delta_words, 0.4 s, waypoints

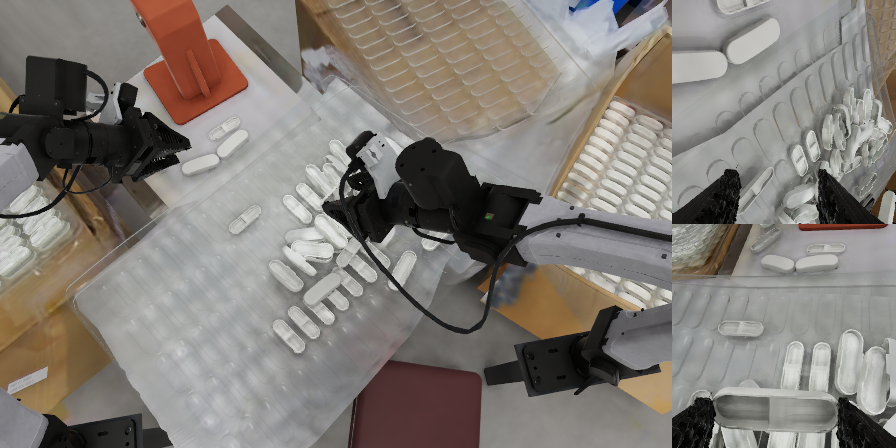R 9 682 287, -76 55 34, 56 28 78, 62. L -244 695 368, 63 72 30, 66 -70 28, 40. Camera 830, 0 94 34, 100 0 0

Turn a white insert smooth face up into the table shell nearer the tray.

R left 33 up 34 away 8 tipaway 6 tipleft 16 close 4 L right 50 up 48 near 20 tipaway 1 ccw 1 tipright 18 open 7
